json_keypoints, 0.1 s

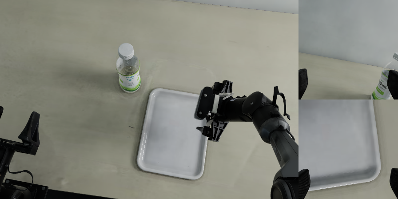R 319 -167 91, 21 42 -88, 98 -12 17, 100. L 186 289 241, 100 -9 2, -9 -97 24, 100. Camera 5 -55 953, 35 6 -93, 16 -99 0
{"right": {"points": [294.0, -218.0, 196.9, 260.1, -159.9, 80.9, 377.3, -174.6, 101.2]}, "left": {"points": [66.9, 299.7, 238.9, 180.8, 230.7, 255.3, 192.1, 346.6, 227.1]}}

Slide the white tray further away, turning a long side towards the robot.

{"right": {"points": [303.5, -212.7, 188.2, 259.5, -177.9, 66.4, 377.7, -170.2, 84.8]}}
